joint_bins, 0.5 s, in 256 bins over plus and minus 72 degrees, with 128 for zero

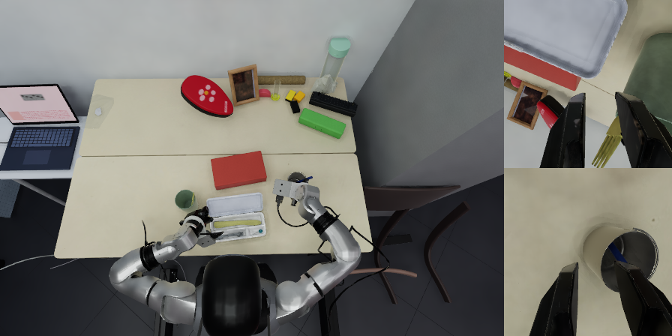R joints -79 -72 72 -3 27 44 50, 341 -184 104, 33 15 -93, 93 -20 30, 27. L joints -40 70 -33 -49 49 3 -77, 267 123 124, 65 -12 -75, -29 87 -39, 22. Camera 73 -30 1009, 36 -1 -93, 1 -100 1

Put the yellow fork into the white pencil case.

157 119 106 135 153 102 123 108 113 142 120 126 131 105 126 93
